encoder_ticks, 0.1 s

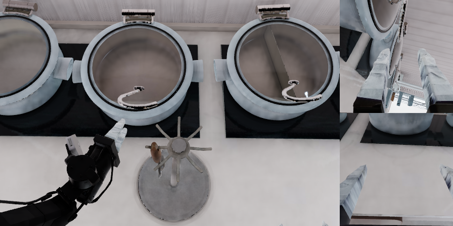R joints 0 0 -1 2 1 -2, 128 -329 142, 99 1 -15, 1 -100 3, 101. L joints -38 93 -31 -54 16 -97, 360 121 192, 90 -36 -24, 26 1 96, 35. Camera 109 -8 945, 37 1 -93, 3 -100 0
2042,2046,2037,2071,2056,2029,101,1615,3103,1697,1432,2234,946,35

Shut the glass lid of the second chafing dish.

2042,2046,2037,2071,2056,2029,101,1611,3097,1699,1434,2236,944,34
